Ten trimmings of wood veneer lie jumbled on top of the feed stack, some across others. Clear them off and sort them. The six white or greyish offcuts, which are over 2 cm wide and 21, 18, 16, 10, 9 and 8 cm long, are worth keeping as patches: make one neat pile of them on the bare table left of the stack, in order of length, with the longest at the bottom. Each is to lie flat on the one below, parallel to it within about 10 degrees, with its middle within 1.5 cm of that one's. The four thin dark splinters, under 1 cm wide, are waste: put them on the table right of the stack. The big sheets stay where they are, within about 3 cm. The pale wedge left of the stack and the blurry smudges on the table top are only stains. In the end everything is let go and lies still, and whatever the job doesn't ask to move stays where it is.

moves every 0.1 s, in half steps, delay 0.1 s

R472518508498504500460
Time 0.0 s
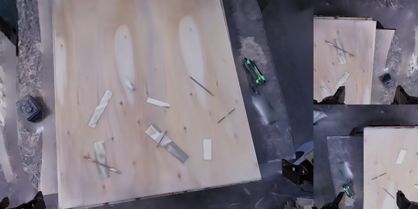C575 R605689262492589545401498487087 L410685236495588548401502485087

R445536514496506501460
R401568525490514502460
R365592536486520502490
R338612542481528503460
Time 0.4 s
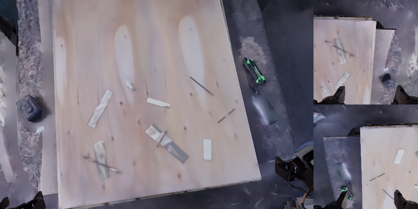C575 R599692263493590543401498489072 L410685236495588548401502485087

R319622545477534503460
R310628548475538504470
R305630547471542504471
R303632546469544505474
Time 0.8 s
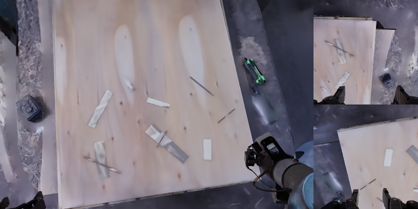C575 R579706269497594535400495503040 L410685236495588548401502485087

R301632546469546505484
R301632546469546505500
R301632546469546503500
R303632546469546503500
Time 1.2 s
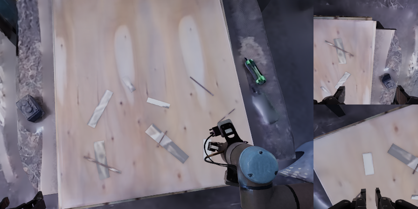C575 R556722275500597523403494522018 L410685236495588548401502485087

R303632546469544503500
R303632546471542504500
R305632547473538504500
R324618540477532503500
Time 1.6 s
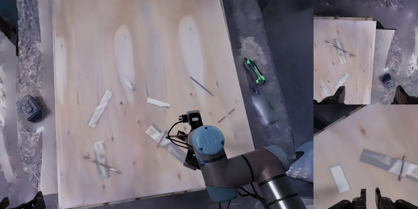C575 R536735280501599512408496538018 L410685236495588548401502485087

R347604535481526503500
R381582526488518502500
R410562520492512501500
R439542513494508501500
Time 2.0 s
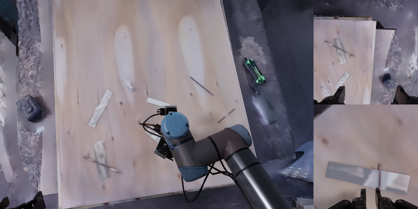C575 R514750285500600502414499551018 L410685236495588548401502485087

R462524508
R479514505
R490506502
R494504501
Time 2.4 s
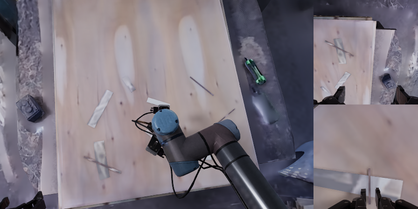C575 R508754287500600500415500553018 L410685236495588548401502485087

hold
hold
hold
hold
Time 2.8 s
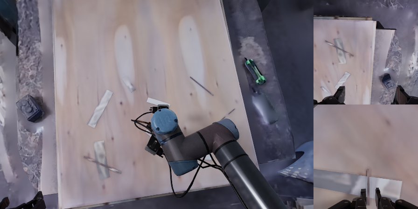C575 R508754287500600500415500553018 L410685236495588548401502485087

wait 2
R503518496
R503536492
R503546492
R503550492
R503544494
R503536496
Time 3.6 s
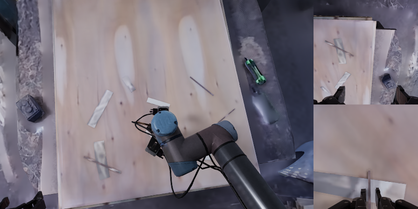C575 R508759286500600500415500553018 L410685236495588548401502485087

R502528498
R502520500
R502514500
R502510500
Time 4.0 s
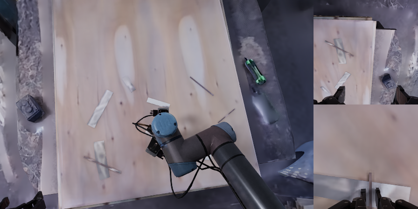C575 R508762286500600500415500553018 L410685236495588548401502485087

R502508500
R500508500
R500506500
R500504500
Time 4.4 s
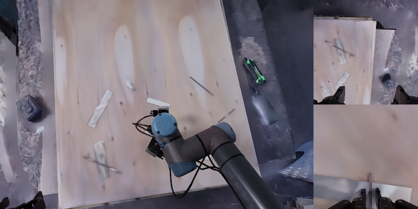C575 R508763286500600500415500553018 L410685236495588548401502485087

hold
hold
hold
R502500500500500498484
R502500500500500498484
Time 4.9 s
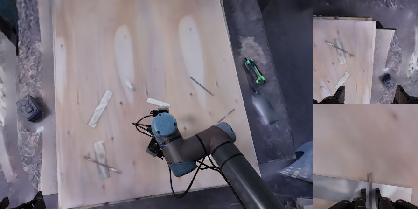C575 R508764286500600500415500553018 L410685236495588548401502485087

R502500500500500500484
hold
R500498500500500500490
hold
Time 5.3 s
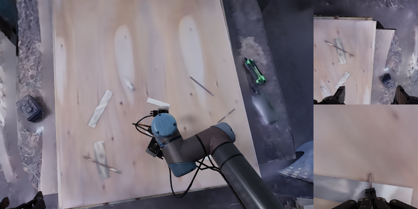C575 R508764286500600500415501553003 L410685236495588548401502485087

R500490500
R500482500
R504464501
R508448503
R524442504
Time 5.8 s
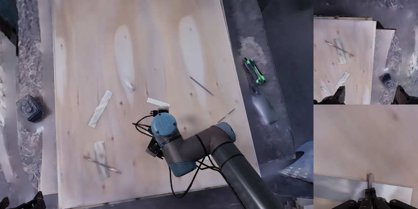C575 R508762286501600499415501553003 L410685236495588548401502485087

R538440506
R544452505
R546464505
R536476504
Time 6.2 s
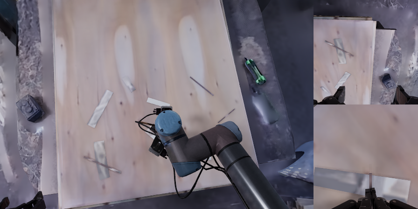C575 R512756286501600499415501553003 L410685236495588548401502485087

R524486502
R514492500
R508494501
R504496501
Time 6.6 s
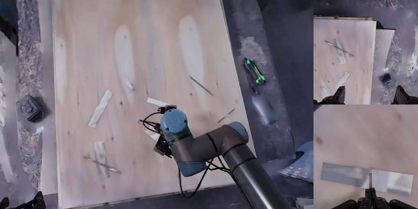C575 R515754286500600499415501553003 L410685236495588548401502485087

hold
hold
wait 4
R536502504500496500490 L528514514498496500471
R574502505500492500496 L554530529496494497471
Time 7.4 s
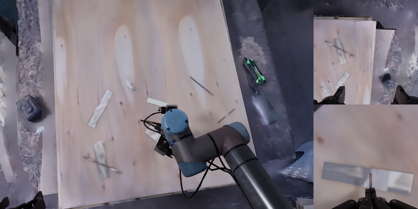C575 R516753286500600500415501553003 L410685236495588548401502485087

R630502510500482500496 L599554552490486496471
R672500514500474500496 L635574569485480494490
R704500515500464500496 L663588582481472491479
R720500516500456500496 L681598589477466490495
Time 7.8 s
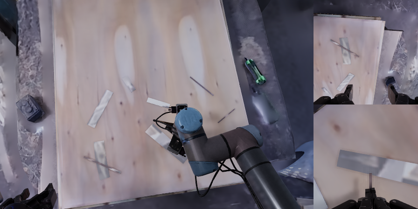C575 R529754288501600500412501548003 L420691242494589544402504481061

R730500517500450500496 L690602592474462488500
R734500516500448500496 L694602595472458488500
R736500516500446500496 L696604595470456485500
R736502516500444500497 L698604595470454485500
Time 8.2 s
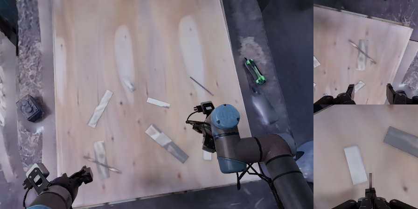C575 R556753290501600500404501530003 L442702253493594534406506465058

R736502516500446500497 L698606595468452485500
R738502517500446500497 L698606595468452485500
R738500517500450502496 L698606595470454485500
R738500517500454502497 L698606595470456487500
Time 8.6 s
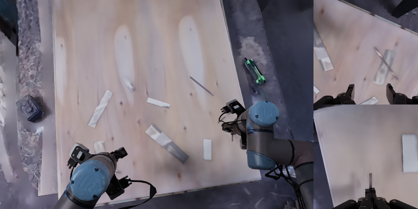C575 R584754292501600500400501507003 L465715264494598520415505447058

R734516516500464500496 L697606597472458488500
R732532516500472500497 L697606597474462488500
R694584514500482500497 L677594586479468491500
R658628512502488500496 L656584577483474491500
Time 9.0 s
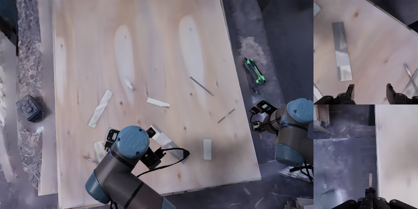C575 R612755294500600500400500491003 L489727276497600507426503433058

R604650508500494500497 L620566559489482494500
R562658502 L592550545490486496500
R532636501 L560534530494492497500
R514614498 L536520518496496497500
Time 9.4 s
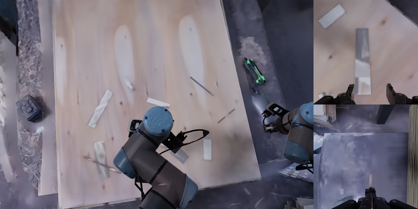C575 R627771295501600500401501487003 L505735284499600501432501426058

R506586499 L519512509
R502566498 L510506504
R502548500 L506504503
R500534500 L504502503
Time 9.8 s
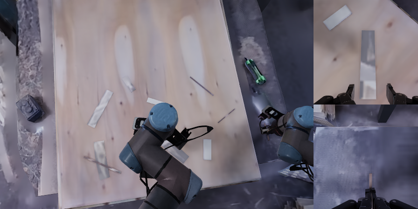C575 R629782295501600500401501487003 L508737285500600500433500426058

R500524500
R500514500
R500510500
R500506500
